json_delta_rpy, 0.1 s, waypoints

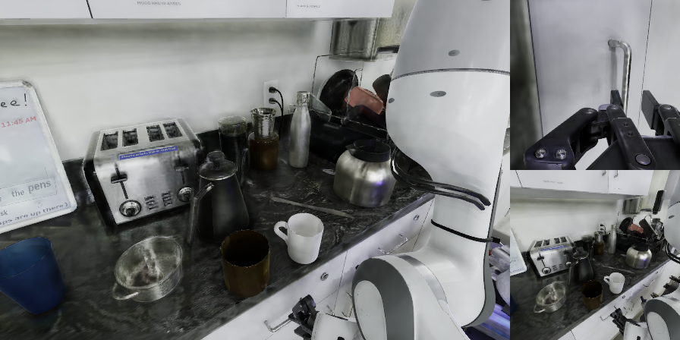R 255 415 -111, 72 0 -69, -69 0 -72, 26. Camera 45 633 434, 75 -44 -49, -52 -85 -3

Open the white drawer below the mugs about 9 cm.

{"arm": {"position": {"x": 4.4, "y": -0.1, "z": -4.3}, "rotation": {"roll": 0.2, "pitch": 0.2, "yaw": -0.3}}}
